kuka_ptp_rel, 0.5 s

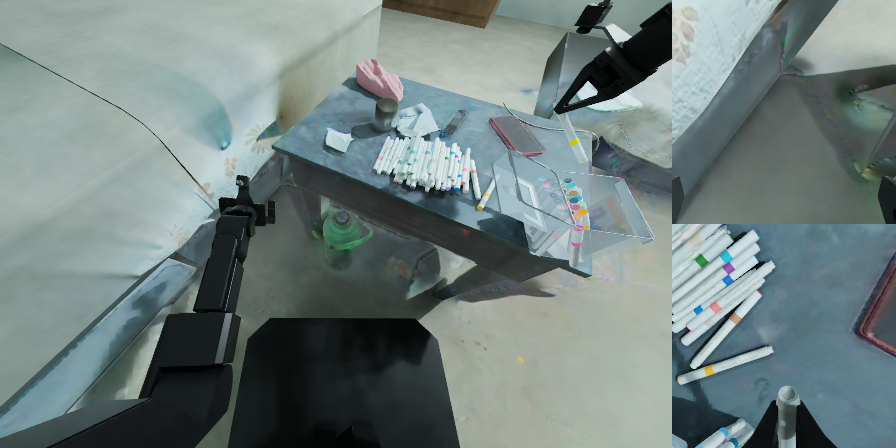R joints -103 63 109 -79 -96 19 68, 609 -403 179, 24 16 -96, 54 -84 -1, 8. L joints 5 -8 1 85 0 0 -34, 598 273 -120, 82 10 -56, 3 -99 -14, 99. Torso joints 200. Base. Camera 218 24 412, 50 0 -87, 0 -100 0

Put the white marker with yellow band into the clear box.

R: PTP_REL {A1 -3.07, A2 11.57, A3 -4.25, A4 -5.68, A5 -0.33, A6 17.84, A7 -7.43}
R: GRIP(0.0)
